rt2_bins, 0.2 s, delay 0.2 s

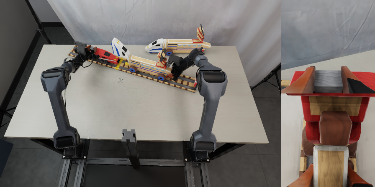R 447 -198 56, 16 46 -87, 95 -32 1, 31. L 613 302 95, 92 -31 -26, -32 -95 -1, 34. Camera -192 -49 903, 50 3 -86, 3 -100 -2

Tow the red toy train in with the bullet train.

0 129 127 128 127 127 128 211 128 127 129 128 127 129 202
